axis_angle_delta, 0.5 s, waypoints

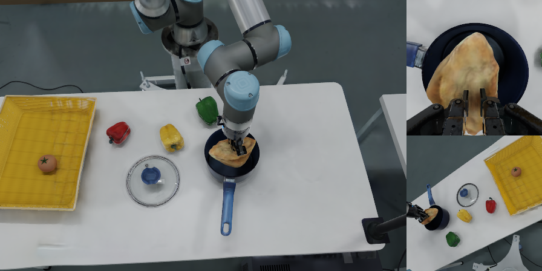R 439 397 133, -1 0 -100, -72 -69 1, 15. Camera 827 512 1011, -39 -21 -90, -47 88 -1

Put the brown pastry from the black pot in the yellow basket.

position: 11.4 -13.8 0.6; rotation: 0.86 -0.51 0.02 0.4; gripper: 0.0
